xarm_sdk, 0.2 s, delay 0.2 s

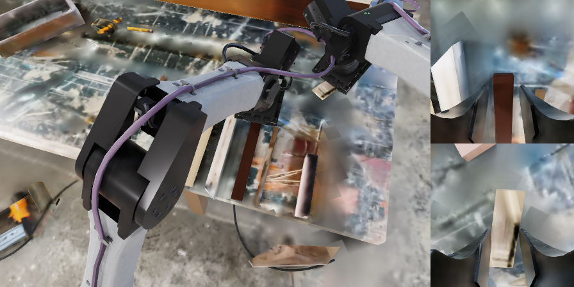R 510 -107 56, 49 -35 -80, -66 -75 -7, 36. L 427 66 17, 47 -11 -88, -22 -97 0, 39. Camera 45 115 624, 46 7 -89, 6 -100 -4
right.set_servo_cartesian([510.1, -107.4, 56.0, -174.7, -36.7, -44.3])
right.set_gripper_position(349)
left.set_servo_cartesian([427.2, 66.2, 17.2, 179.8, -28.6, -12.7])
left.set_gripper_position(384)

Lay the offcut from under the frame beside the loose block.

right.set_servo_cartesian([511.2, -107.6, 57.0, -174.6, -37.1, -44.5])
right.set_gripper_position(0)
left.set_servo_cartesian([434.4, 68.5, 91.5, 176.4, -37.1, -11.5])
left.set_gripper_position(387)
